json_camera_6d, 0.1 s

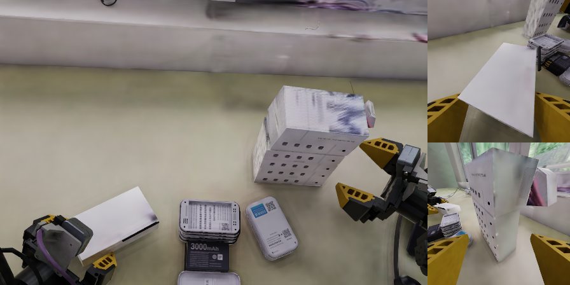R 244 42 859, -83 -53 19, 55 -69 47, 92. L -206 158 800, 45 -42 79, 82 55 -18, 85. Camera 847, 16 -45 -88
{"right": {"position": [0.244, 0.042, 0.859], "rotation": [0.123, -0.494, -0.861, 0.550, -0.688, 0.474], "gripper": 0.092}, "left": {"position": [-0.206, 0.158, 0.800], "rotation": [0.356, -0.725, -0.590, 0.817, 0.548, -0.181], "gripper": 0.085}}

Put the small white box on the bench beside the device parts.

{"right": {"position": [0.244, 0.042, 0.859], "rotation": [0.123, -0.493, -0.861, 0.550, -0.688, 0.473], "gripper": 0.093}, "left": {"position": [-0.200, 0.181, 0.797], "rotation": [0.374, -0.682, -0.628, 0.786, 0.592, -0.175], "gripper": 0.045}}
